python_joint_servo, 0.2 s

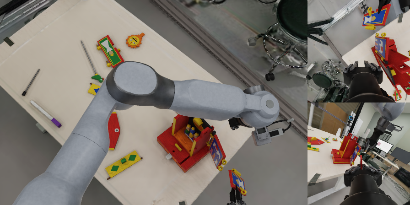R joints -69 70 7 100 -17 4 -25, 473 20 135, 69 69 -23, 70 -54 48, 8. L joints -25 -67 77 -64 4 19 69, 624 154 148, 16 16 -97, -89 45 -7, 26. Camera 106 -6 1335, 28 31 -91, 74 -67 0
right.servo_j([-1.203, 1.225, 0.122, 1.737, -0.300, 0.068, -0.430])
right.gripper.move(0.008)
left.servo_j([-0.442, -1.173, 1.350, -1.125, 0.062, 0.332, 1.203])
left.gripper.move(0.026)

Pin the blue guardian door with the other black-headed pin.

right.servo_j([-1.216, 1.236, 0.172, 1.757, -0.050, -0.012, -0.551])
right.gripper.move(0.000)
left.servo_j([-0.434, -1.072, 1.335, -1.085, 0.005, 0.335, 1.151])
